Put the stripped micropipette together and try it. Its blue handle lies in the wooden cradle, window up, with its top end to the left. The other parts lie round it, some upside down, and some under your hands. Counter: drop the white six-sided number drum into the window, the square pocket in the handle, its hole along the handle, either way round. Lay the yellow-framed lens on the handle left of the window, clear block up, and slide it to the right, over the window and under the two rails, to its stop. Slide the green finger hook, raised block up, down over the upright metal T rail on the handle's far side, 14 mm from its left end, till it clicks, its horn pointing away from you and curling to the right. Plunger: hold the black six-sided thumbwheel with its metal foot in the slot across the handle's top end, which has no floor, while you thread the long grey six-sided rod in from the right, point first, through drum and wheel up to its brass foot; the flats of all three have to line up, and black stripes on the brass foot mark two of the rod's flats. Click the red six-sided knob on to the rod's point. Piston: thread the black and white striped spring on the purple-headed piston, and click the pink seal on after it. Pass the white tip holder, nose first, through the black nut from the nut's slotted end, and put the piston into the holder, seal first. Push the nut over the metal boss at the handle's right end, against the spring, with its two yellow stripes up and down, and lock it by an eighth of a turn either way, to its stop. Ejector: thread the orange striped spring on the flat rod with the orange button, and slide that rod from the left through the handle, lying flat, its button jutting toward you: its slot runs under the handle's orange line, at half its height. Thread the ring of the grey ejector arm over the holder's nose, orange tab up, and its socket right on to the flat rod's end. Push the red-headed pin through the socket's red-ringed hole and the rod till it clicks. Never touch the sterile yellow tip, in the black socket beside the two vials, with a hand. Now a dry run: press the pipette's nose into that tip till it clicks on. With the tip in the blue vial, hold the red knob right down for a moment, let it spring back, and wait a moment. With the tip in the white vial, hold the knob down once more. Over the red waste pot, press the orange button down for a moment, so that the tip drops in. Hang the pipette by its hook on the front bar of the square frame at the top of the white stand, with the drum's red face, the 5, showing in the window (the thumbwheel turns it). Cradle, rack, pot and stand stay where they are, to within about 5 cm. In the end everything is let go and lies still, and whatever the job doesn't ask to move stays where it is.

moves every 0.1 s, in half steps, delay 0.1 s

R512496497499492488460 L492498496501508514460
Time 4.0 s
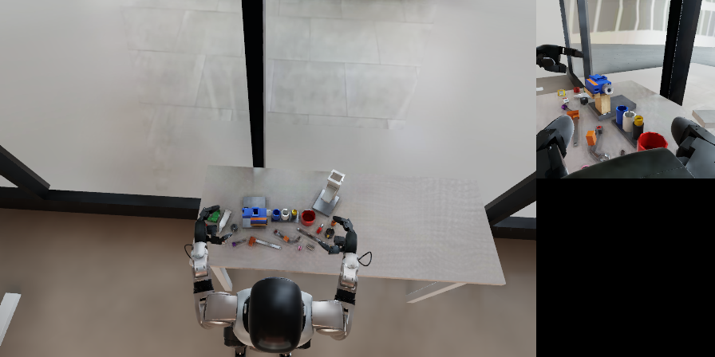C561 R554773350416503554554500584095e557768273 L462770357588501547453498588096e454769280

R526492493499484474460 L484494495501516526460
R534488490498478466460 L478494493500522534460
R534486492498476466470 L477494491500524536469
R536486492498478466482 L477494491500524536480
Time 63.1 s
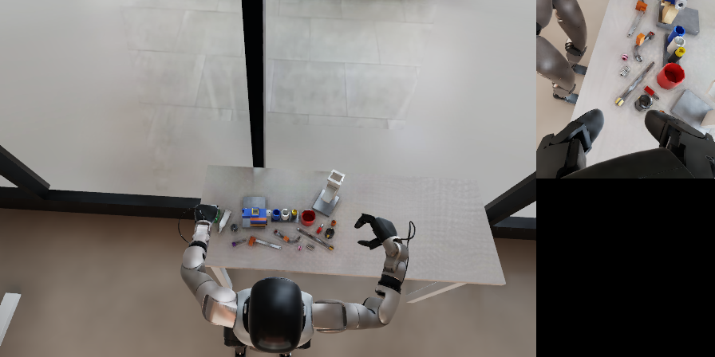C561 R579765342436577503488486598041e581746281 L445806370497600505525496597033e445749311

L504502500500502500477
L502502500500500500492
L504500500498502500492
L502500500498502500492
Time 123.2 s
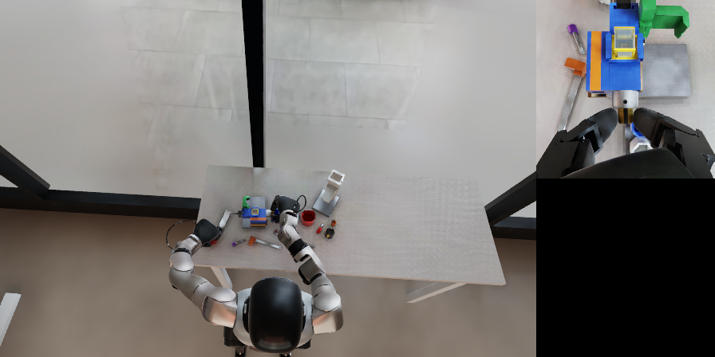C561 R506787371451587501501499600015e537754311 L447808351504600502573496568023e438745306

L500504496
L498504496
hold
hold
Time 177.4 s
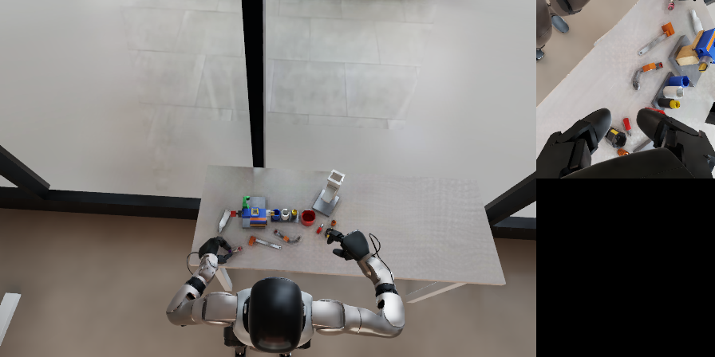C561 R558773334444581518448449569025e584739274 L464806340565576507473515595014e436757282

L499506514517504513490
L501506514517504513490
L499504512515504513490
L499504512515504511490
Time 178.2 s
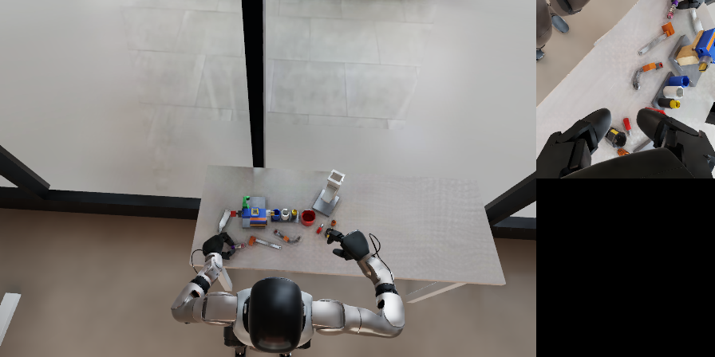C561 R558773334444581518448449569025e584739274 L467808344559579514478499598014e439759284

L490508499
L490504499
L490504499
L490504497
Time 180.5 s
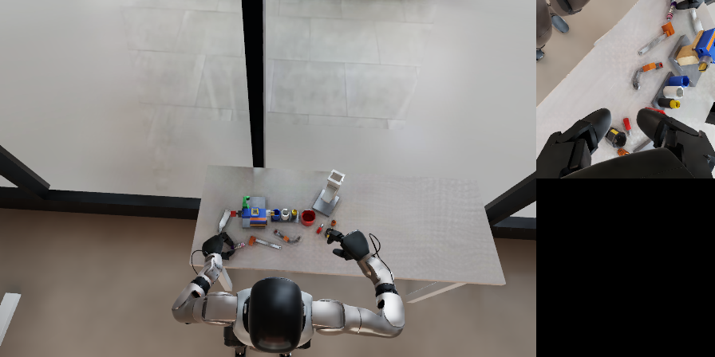C561 R558773334444581518448449569025e584739274 L466809344558580515478497597016e439760284

L500500500500500500506
L502500500500500500506
L502500500500500500505
L498494500500500500505
L494488498500500500505
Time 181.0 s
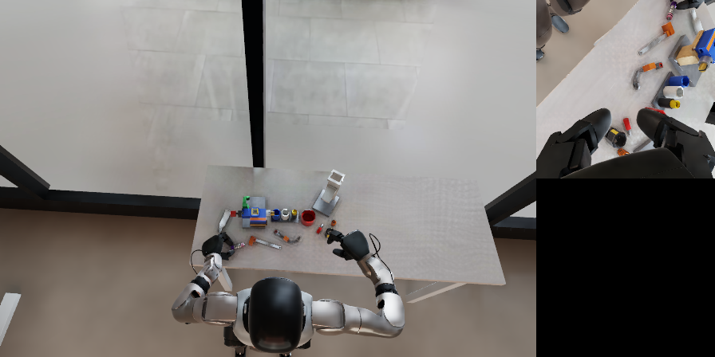C561 R558773334444581518448449569025e584739274 L465809344557581515478498597018e438759284

L490478499500500498505
L494466500504502496505
L495458510506488496519
L495456518504474496519
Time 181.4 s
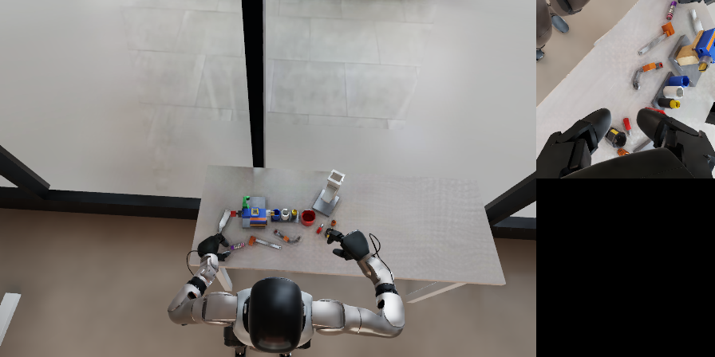C561 R558773334444581518448449569025e584739274 L461806342555582514475500597021e437758283

L494462530504464496515
L494468536504460496511
L494474544504460498508
L493478546504460500507
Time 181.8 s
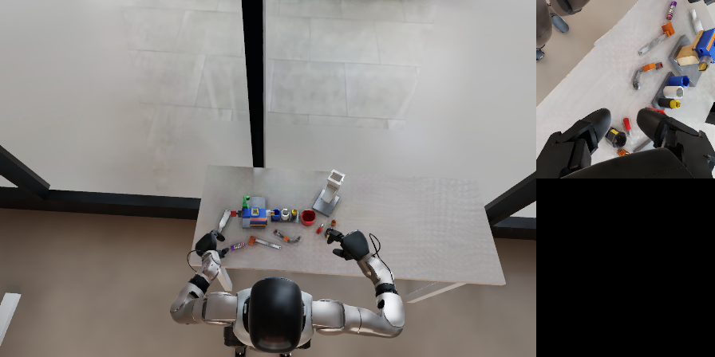C561 R558773334444581518448449569025e584739274 L460802347550582527453500588031e440760285

L490482545504460500506
L488486543502458502506
L490488545502458502505
L490490545502458502505
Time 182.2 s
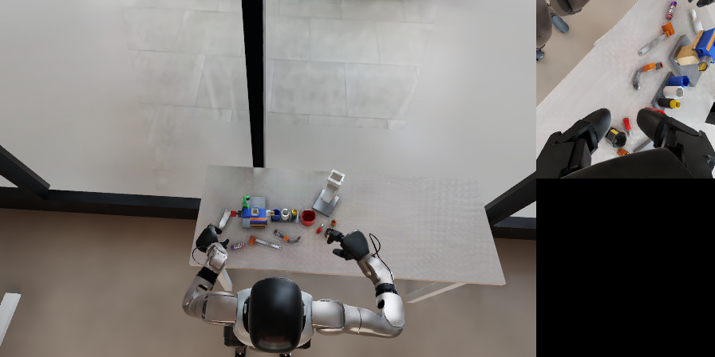C561 R558773334444581518448449569025e584739274 L458801354542583537434500575033e446763290

L490492545502460500505
L490494545502460502505
L494494530502474502505
L496496528504478502505
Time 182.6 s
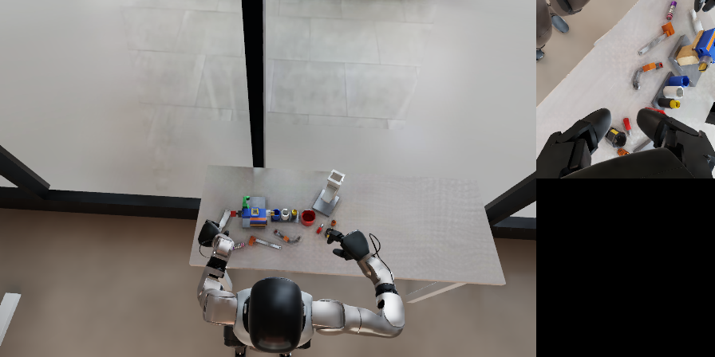C561 R558773334444581518448449569025e584739274 L457801361532584545418501557033e455765298

L498494530506478502500
L504494536506478502500
L503494526506486502500
L505496522506490502500
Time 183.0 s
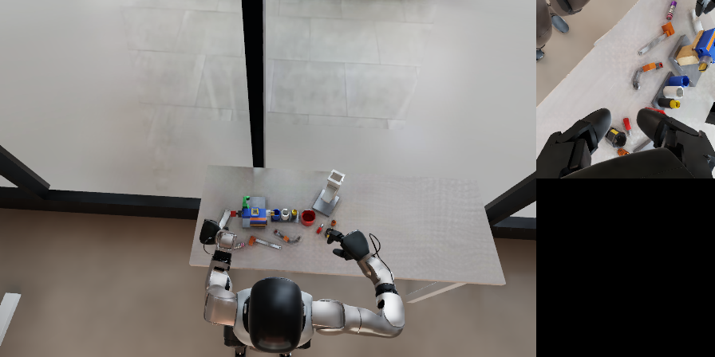C561 R558773334444581518448449569025e584739274 L455802364524585547410500544033e460765303

L509496524508490502500
L512496527508488502500
L510498528508486502500
L509498526508488502500
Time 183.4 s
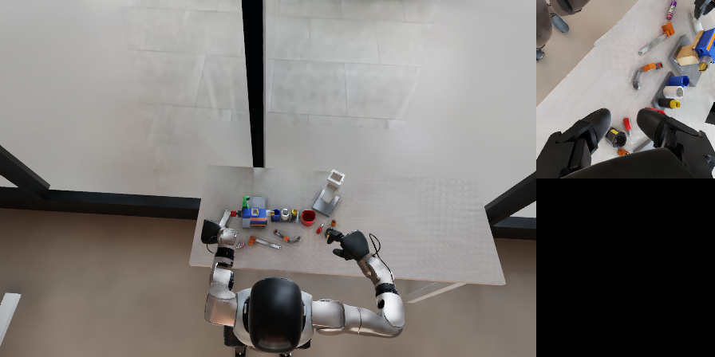C561 R558773334444581518448449569025e584739274 L455804366519585549407500536033e463764306

L511494521508494502500
L511488517508500502500
L513484519508504502500
L515482521508506502500
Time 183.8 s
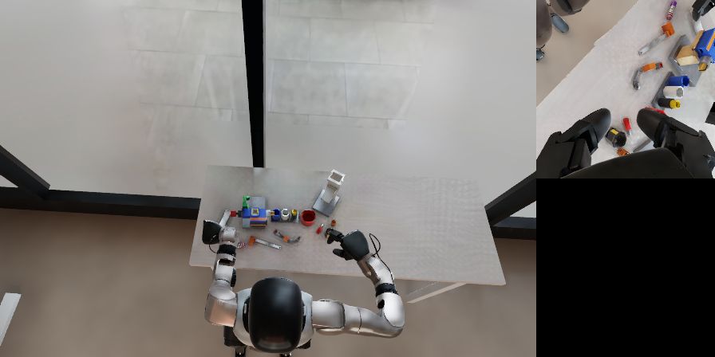C561 R558773334444581518448449569025e584739274 L454806366516586549405500530033e465762308

L515482519508506502500
L515482519510506501500
L511484515508504502500
L507490512
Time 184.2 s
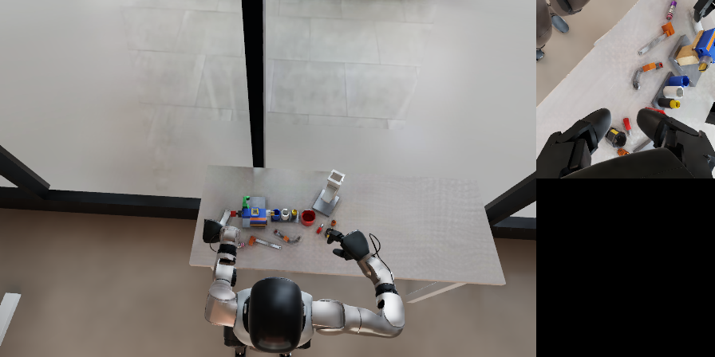C561 R558773334444581518448449569025e584739274 L455804367516585551405499531033e466762308

L504496506
hold
hold
hold
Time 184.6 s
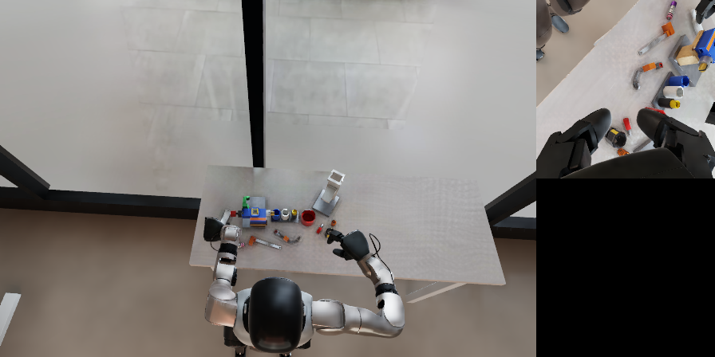C561 R558773334444581518448449569025e584739274 L456803369516584552405498532033e466762309

hold
L502508502
L502514506
L502518508
L502516506
L502516504
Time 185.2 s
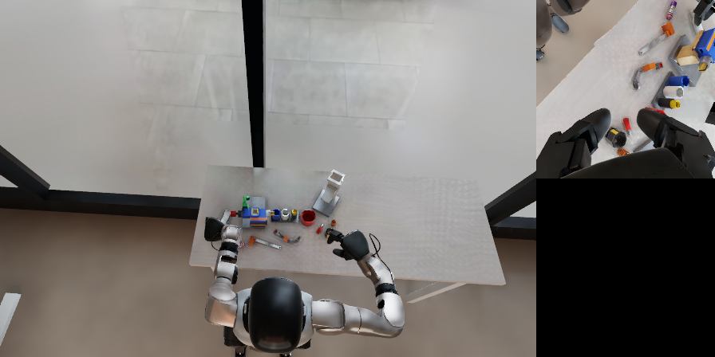C561 R558773334444581518448449569026e584739274 L456806370516584552405498532033e467761310

L502516504
L502512504
L502510502
L502508502
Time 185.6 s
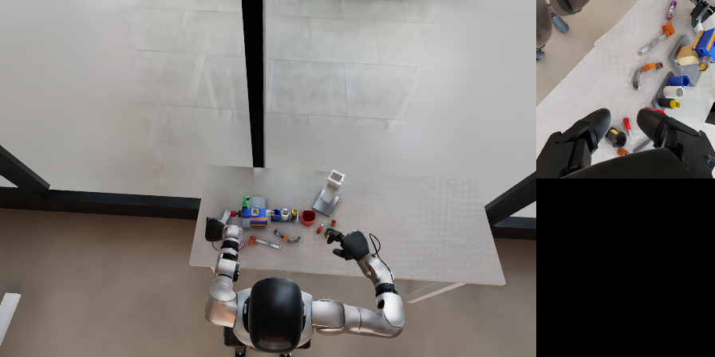C561 R558773334444581518448449569026e584739274 L457808370515584552405498532033e468759312

L502506502500502500473
L500502502500502500473
L500500502500502498483
L502500502500500498492
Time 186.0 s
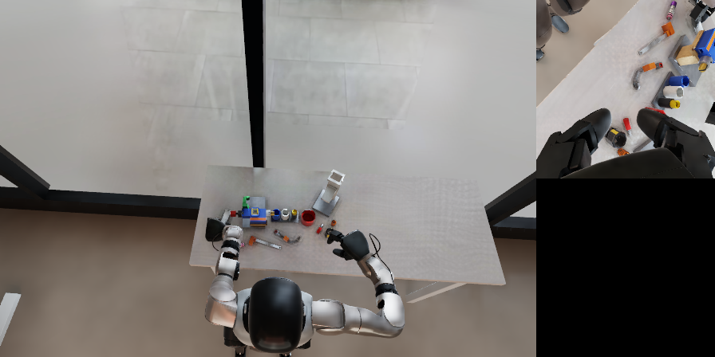C561 R558773334444581518448449569026e584739274 L457809370516584552405498532021e468759312

L500500502500500500492
L500500500500500500492
hold
hold
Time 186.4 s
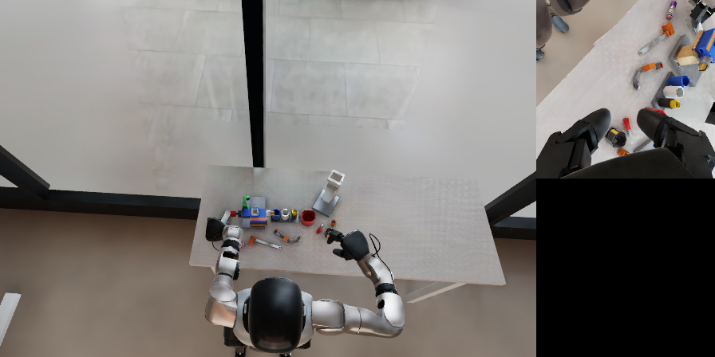C561 R558773334444581518448449569026e584739274 L457809371516584552405498532021e468759312

hold
hold
L495486490500508500490
L493472482500514500490
L490466464502526500490
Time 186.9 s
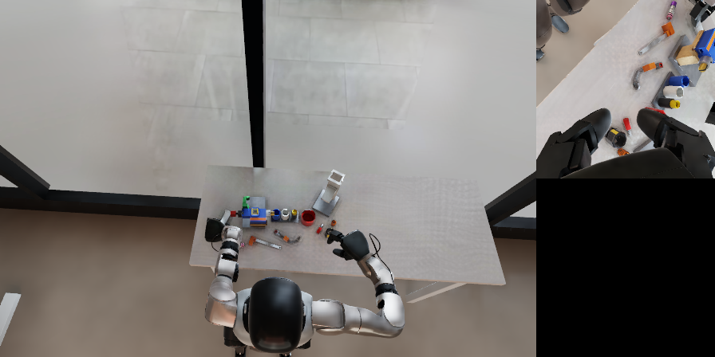C561 R558773334444581518448449569026e584739274 L456808369517584551406498534021e466760310

L489470455502530498490
L496478466502524498490
L503484474504520498490
L496496470502518498490
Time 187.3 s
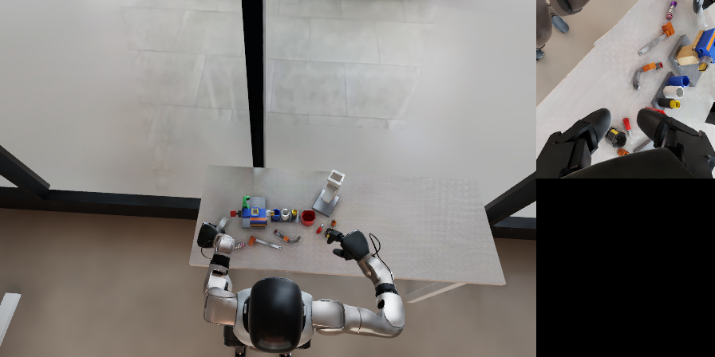C561 R558773334444581518448449569026e584739274 L454804361525584548413498549021e457766298

L488500465502518498490
L493498476502514498490
L497502484502512498490
L495508488502510498490
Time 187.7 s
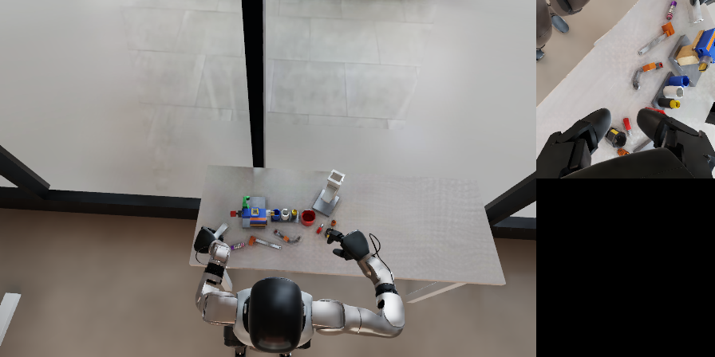C561 R558773334444581518448449569026e584739274 L452805355529584545418498558021e453767292

L493512488502508498490
L491510488502506498490
L489510491500504500490
L490508495
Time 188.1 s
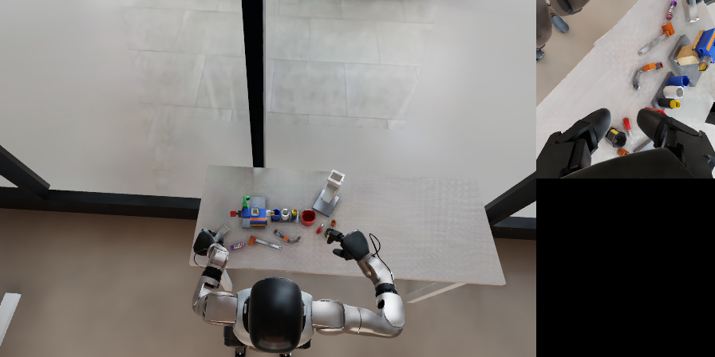C561 R558773334444581518448449569026e584739274 L452807354533584543422498562021e451766290

L492508496
L490508497
L490506499
L490506499
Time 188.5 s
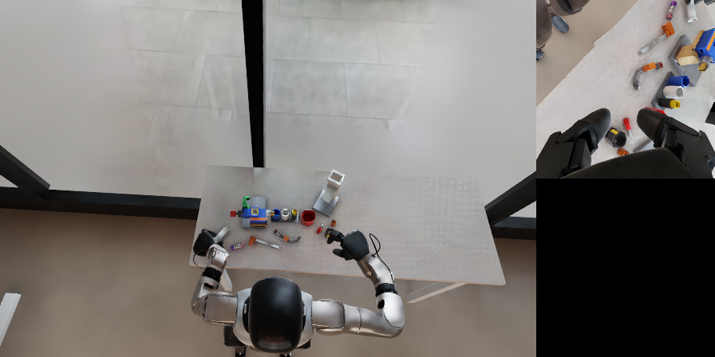C561 R558773334444581518448449569026e584739274 L452808353533584543422498563021e450766290

L492502498
L492500498
L492500498
L492500498
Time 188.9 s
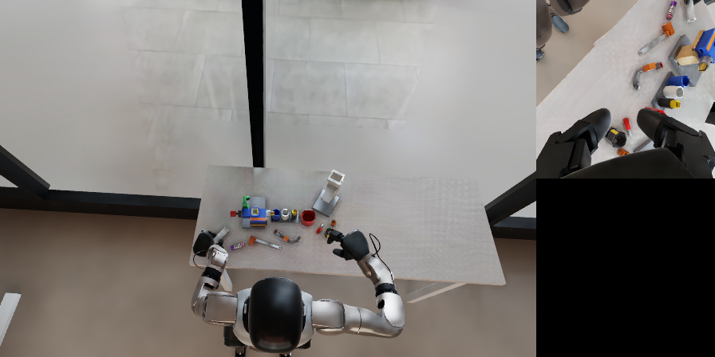C561 R558773334444581518448449569026e584739274 L452809353533584543422498563021e450766290

L494500498
L496500498
hold
hold
